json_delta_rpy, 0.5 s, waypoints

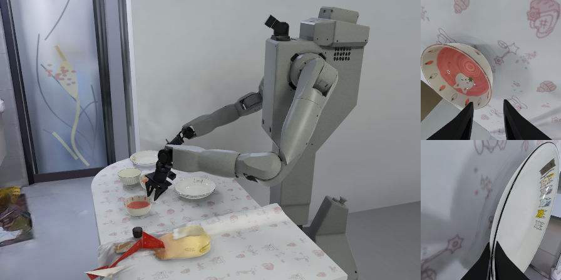R 621 -495 25, 73 13 -67, 66 11 74, 4. L 673 141 101, 35 -9 -93, -72 61 -33, 33. Base. Head -14 57. Camera 625 1649 906, -13 -93 -34, -99 13 0

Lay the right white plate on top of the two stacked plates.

{"right": {"position": {"x": -6.1, "y": 12.0, "z": 8.7}, "rotation": {"roll": -0.3, "pitch": 1.2, "yaw": 0.2}, "grip": 0.00}, "left": {"position": {"x": 0.1, "y": 0.5, "z": -0.3}, "grip": 0.37}, "base": {"forward": -0.3, "left": -0.1, "turn_left": 0.0}}
